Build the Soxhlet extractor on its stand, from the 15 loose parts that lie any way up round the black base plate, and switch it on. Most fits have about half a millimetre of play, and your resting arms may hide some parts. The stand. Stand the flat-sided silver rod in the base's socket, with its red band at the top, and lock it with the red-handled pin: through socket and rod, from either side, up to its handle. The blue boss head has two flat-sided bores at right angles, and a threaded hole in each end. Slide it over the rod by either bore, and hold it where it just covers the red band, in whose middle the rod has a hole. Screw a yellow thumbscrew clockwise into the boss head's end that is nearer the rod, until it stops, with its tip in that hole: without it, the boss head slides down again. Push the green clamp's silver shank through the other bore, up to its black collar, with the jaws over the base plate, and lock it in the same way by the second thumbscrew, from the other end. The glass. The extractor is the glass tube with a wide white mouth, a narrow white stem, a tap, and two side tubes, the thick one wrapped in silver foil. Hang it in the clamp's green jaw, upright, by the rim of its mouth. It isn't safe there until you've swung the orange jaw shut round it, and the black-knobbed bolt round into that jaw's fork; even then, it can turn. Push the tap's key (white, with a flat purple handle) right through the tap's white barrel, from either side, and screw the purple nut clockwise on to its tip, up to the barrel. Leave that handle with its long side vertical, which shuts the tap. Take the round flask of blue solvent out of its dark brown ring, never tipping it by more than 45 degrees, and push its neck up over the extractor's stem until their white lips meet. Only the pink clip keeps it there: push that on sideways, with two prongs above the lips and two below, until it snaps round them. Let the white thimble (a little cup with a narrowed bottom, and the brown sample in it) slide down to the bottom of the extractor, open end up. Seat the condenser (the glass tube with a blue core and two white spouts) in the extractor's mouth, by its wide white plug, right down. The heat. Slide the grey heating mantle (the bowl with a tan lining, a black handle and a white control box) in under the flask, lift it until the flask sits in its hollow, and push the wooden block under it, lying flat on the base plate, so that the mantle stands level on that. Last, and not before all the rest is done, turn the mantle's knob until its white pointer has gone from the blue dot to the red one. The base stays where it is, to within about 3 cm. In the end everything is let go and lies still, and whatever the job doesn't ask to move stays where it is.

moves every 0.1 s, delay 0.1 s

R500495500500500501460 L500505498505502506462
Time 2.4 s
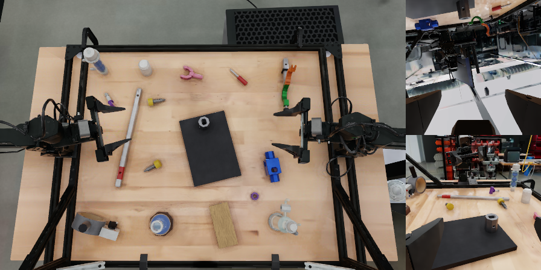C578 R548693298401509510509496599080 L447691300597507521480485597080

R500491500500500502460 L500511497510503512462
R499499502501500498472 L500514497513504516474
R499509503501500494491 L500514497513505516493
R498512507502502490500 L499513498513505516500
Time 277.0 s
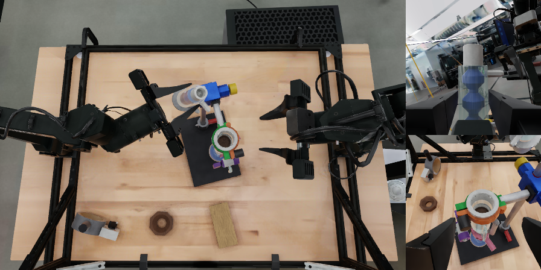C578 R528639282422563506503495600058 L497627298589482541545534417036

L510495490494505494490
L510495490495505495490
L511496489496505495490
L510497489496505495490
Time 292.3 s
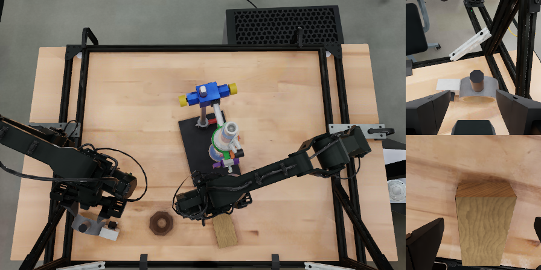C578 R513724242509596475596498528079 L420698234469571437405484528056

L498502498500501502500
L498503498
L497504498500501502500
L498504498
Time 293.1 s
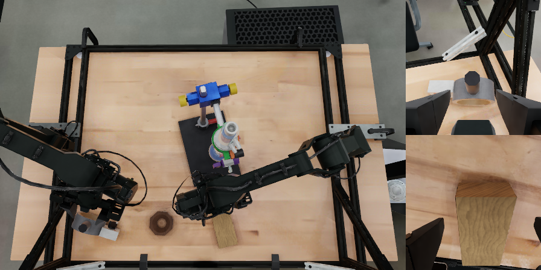C578 R513724242509596475596498528079 L418700233465570438407479530056

L498503498500501502500
hold
hold
hold
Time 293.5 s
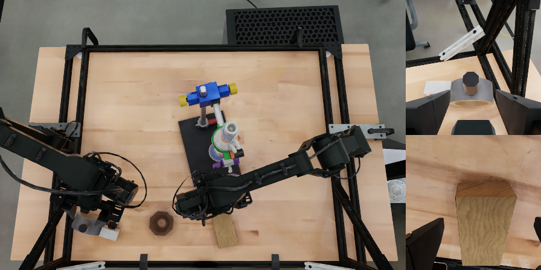C578 R513724242509596475596498528079 L417701233462569439408477530056

hold
hold
hold
R500504500 L499503498500500500490
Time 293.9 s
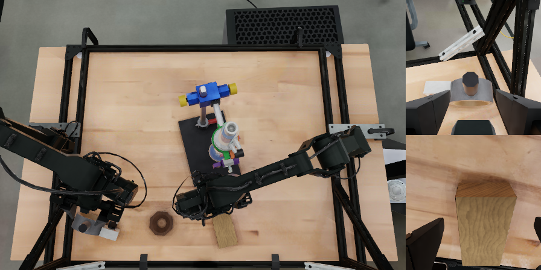C578 R513724242509596475596498528079 L417701233463569438408477530056

R499508500 L498507496500500500490
R499510500 L497509495500500500493
R499509500 L497508496
R500506500 L498506498
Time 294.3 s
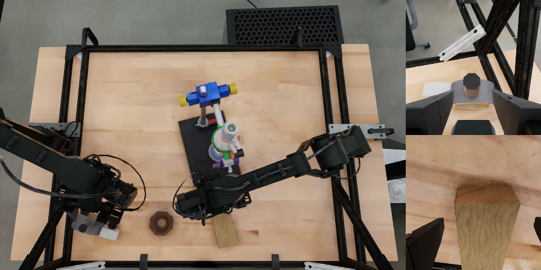C578 R512728242509596475596498528079 L416704231463569438407478530046

R500505500 L498506498
R500506500 L499506497
R500507501 L498506497
R500506500 L498505497
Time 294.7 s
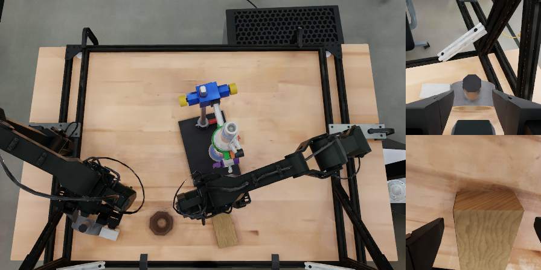C578 R513730242509596475596498528079 L416706230463569438407478531046

R500505500 L498505498
R500505500 L499505498
R499505500 L499504498
R499504500 L499504498
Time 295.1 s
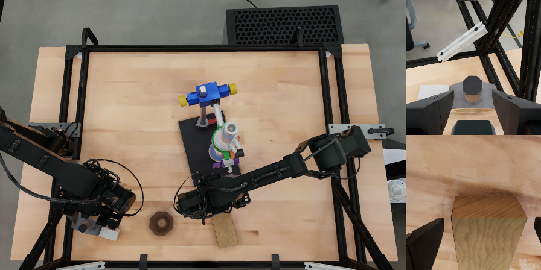C578 R513732242509596475596498528079 L415708229463569438407478530046

R500504500 L498504499
R500504500 L498504499
R500505500 L498505498
R499505500 L499505498
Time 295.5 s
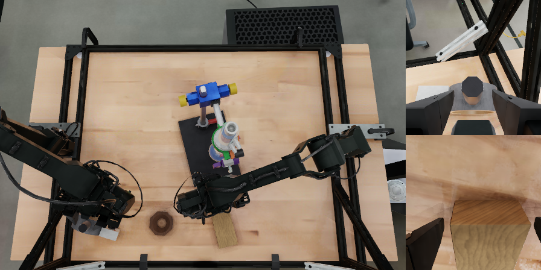C578 R512734242509596475596498528079 L414709228463569438407478530046

R499505500 L499505498
R500504501500501501500 L499504498
R500503501 L499503499
hold
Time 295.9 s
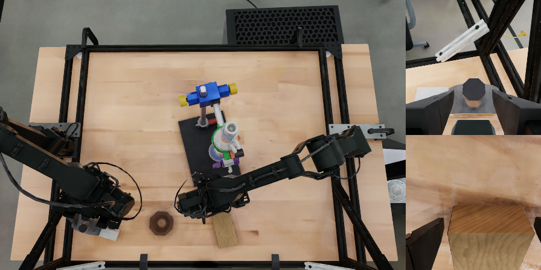C578 R513736242508596474596499527079 L414710227463569438407478531046

hold
hold
hold
R500499500500500500460 L500500500500499500460
R500499499500500500460 L500500500500499499460
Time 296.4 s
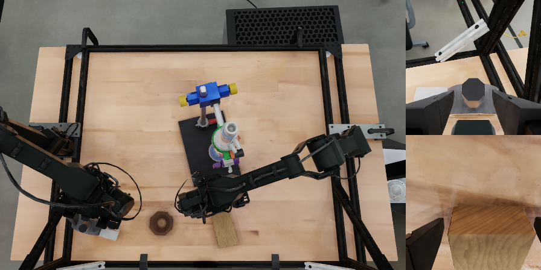C578 R512735242508596474596499527074 L414711227463569438407477530040

R500500500500500500460 L500500500500500500466
R500500500500500500460 L500500500500500500479
R501501500500500499460 L500499500500500500479
R500500500500500500460 L500500500500500500479
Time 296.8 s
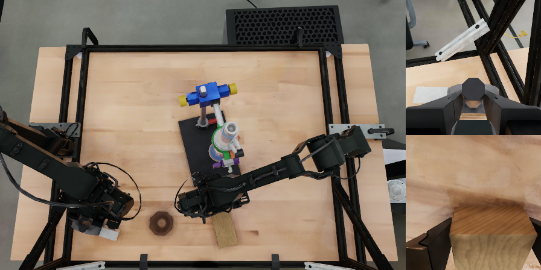C578 R512735242508596475596499527060 L414711227463569438407478530022

hold
hold
hold
hold
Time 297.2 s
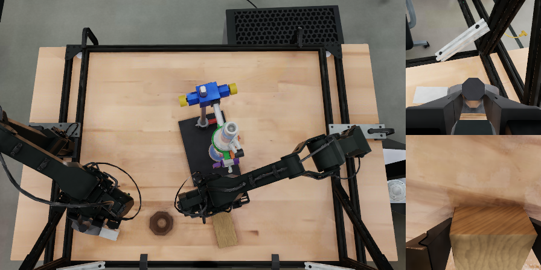C578 R512735242508596475596499527060 L414711227463570438407478530022

R501495499 L501494501
R502489498500499500490 L502488501501500499490
R503485498 L502485502
R502485497499498501490 L501485501500500498490
R504487495498498501490 L504487504500499497490
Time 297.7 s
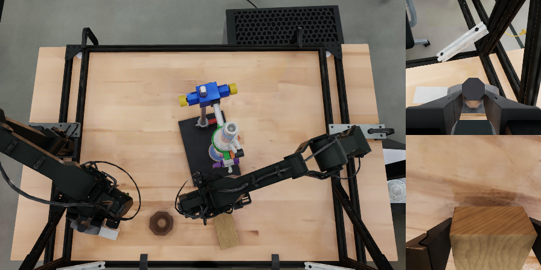C578 R513731241509596475596499527060 L415706228465571439407478529022

R505488493498497502490 L505487505501499496490
R507488492497496502490 L506488507502499496490
R506488492497496502490 L506489507501499496490
R506488493498496503490 L506489508501499495490
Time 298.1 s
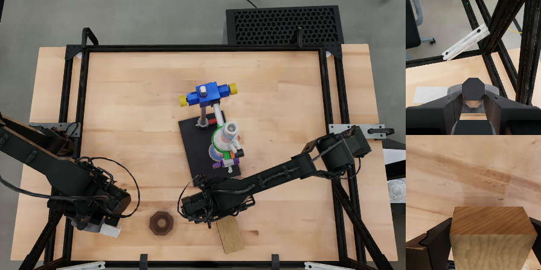C578 R516727238508596472595502532060 L417702231469574440405483527022

R507488493498497503490 L506489508502499494490
R509489493497496502490 L506489508502499494490
R508489494498496502490 L506490508502499495490
R508489494497496503490 L506490509502500494490
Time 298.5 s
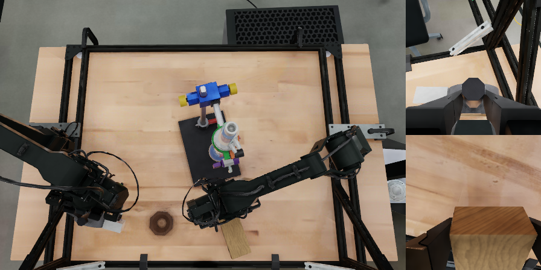C578 R518723236507595470593505536060 L419698234475578442404488525022

R509489495497497502490 L506491511503500493490
R509489494497496502490 L505491511503500493490
R508489495498496502490 L505491510503500494490
R510490496498496502490 L506493511503501493490
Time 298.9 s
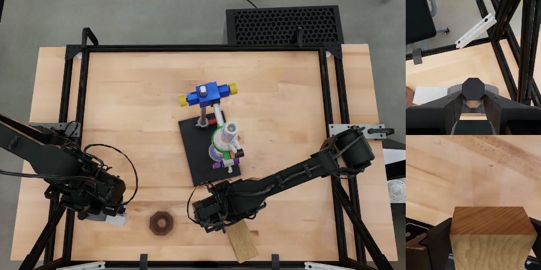C578 R521719234505594467591509540060 L421695238482582446403495525022

R510490497498497502490 L506494512503501492490
R511490497498497502490 L506494513504501492490
R510490496497496503490 L506494512504501492490
R511491497497496502490 L506495512504503491490
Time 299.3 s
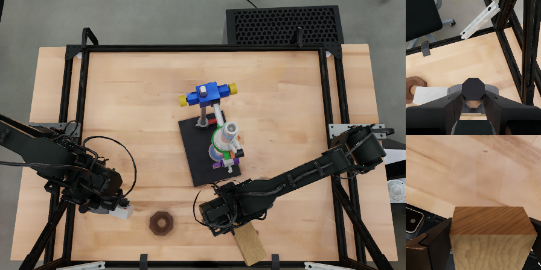C578 R526714233505593464589513545060 L424692244491587451404505527022

R512491498498497502490 L507497512504504491490
R511491499498497502490 L507497512505504491490
R512493500498497501490 L508499512505504490490
R513493501498497501490 L508501513506505489490
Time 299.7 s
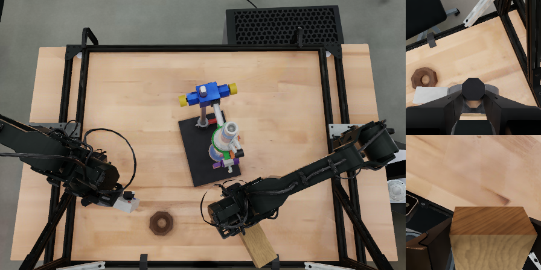C578 R531711232504592461586516548060 L427692248499591457407515532022

R513493502498497501490 L508501512506506490490
R513494503498497501490 L509503511506507490490
R513495503498497501490 L510504510506507489490
R512496504 L510505510506508489490
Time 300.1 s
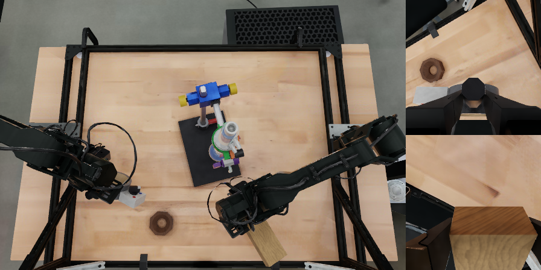C578 R536709234505591459584518551060 L430693253509593465413524543022

R513497505 L510506509506509490490
R513498505499498500490 L510508508507509491490
R513499506 L510508507507509491490
R512500507500499499490 L510508506507509491490
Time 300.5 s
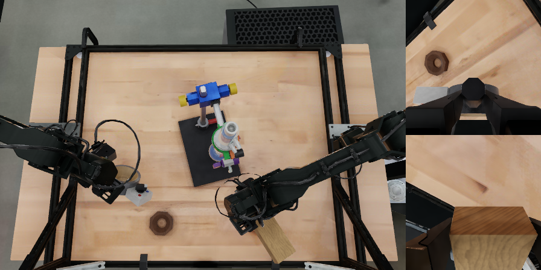C578 R540708236506591459583518552060 L433695256516594471421530554022

R512500508 L511509505506510491490
R512500508 L510509505506509492490
R512501508501500499490 L510509504506509492490
R511502508501500498490 L510510505507509493490
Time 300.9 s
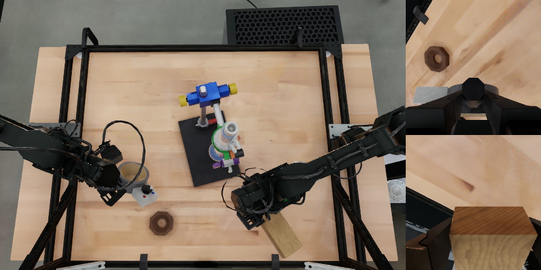C578 R546708239507591459583517553060 L437700258524595477434533567022

R510503508 L510510504507509493490
R511503509501500498490 L510510504507509493490
R512503509501501498490 L510510504507509493490
R510503508501501498490 L510510503507509493490
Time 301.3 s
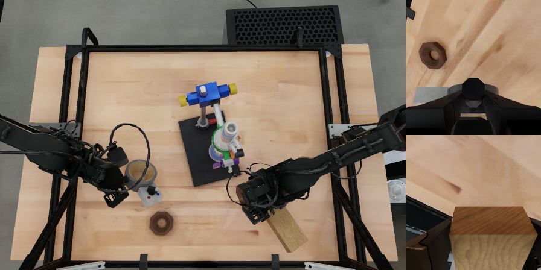C578 R550710243510591461584513553060 L441704260529594483446531578022

R510504509501501497490 L510509503507508493490
R510504509 L511509503506508493490
R511504509501501498490 L510510504506508494490
R511504509501502497490 L510510504507507494490
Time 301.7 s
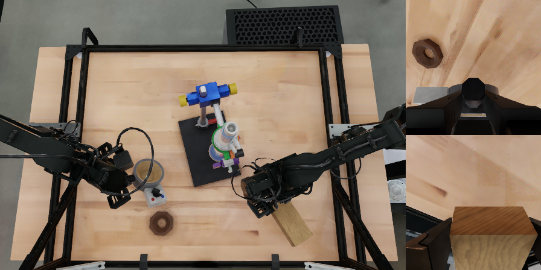C578 R554711247513592462585510552060 L445708262536592487459528587022

R510504510502502497490 L511510504507507494490
R510504510502501497490 L511509503507507494490
R510504509501501497490 L511508503507506494490
R510505509501502497490 L511508504507505494490
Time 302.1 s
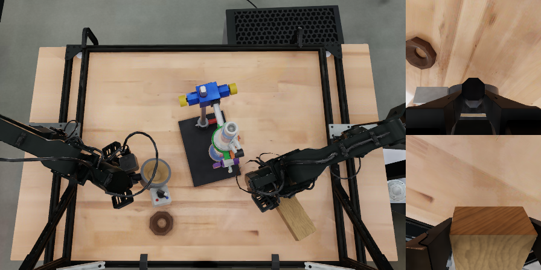C578 R558712250515592464586505550060 L448712263541591492468523592022

R510505509501502497490 L512508504507505494490
R509505509502502498490 L512508505506505495490
R509505510502503497490 L512507504506504495490
R510505510502503497490 L512507504506503495490
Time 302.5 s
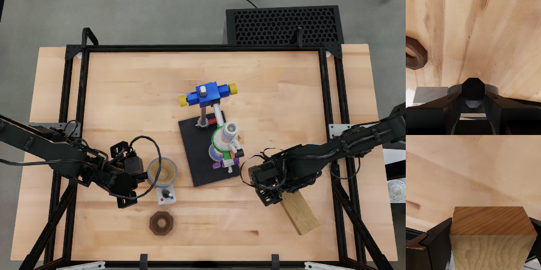C578 R562715254518592466588501548060 L453716265548588498477515596022

R510505510502503497490 L512507505506503494490
R509505509501503497490 L512507505506503495490
R509505510501503497490 L513506505505502495490
R508505511502504497490 L513504504504501495490
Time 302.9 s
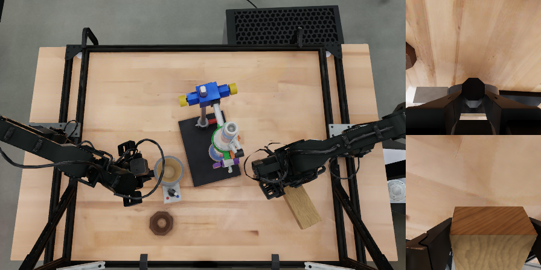C578 R566716258520592466590496543060 L458719267553585502481509598022

R508505511502505496490 L513505505505500495490
R508506511502505496490 L512505506505500495490
R507506511502505497490 L512505506504500495490
R505506512502506498490 L513505506503499495490
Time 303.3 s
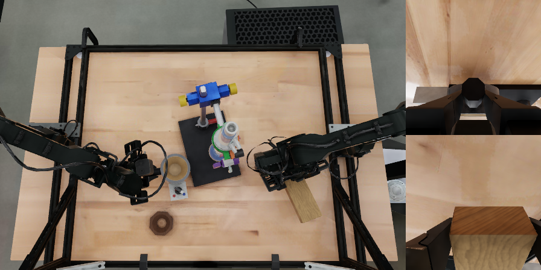C578 R569719263523592468592491538060 L463722269559581507482504598022

R504506513502507497490 L514504505503498495490
R504506512502507497490 L513504505503498496490
R502505512502508498490 L512504506503498496490
R499505513502509499490 L513504506502498495490
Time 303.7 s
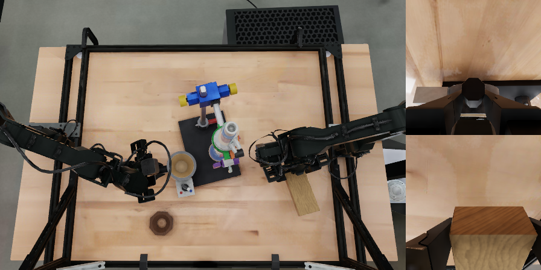C578 R571721268523592468595486528060 L468724271563577512480501598022

R498505514502510498490 L513505506502498495490
R498505513501509499490 L513505506501498496490
R496505512501509499490 L513503506501497497490
R494504512501509500490 L513502506501497497490
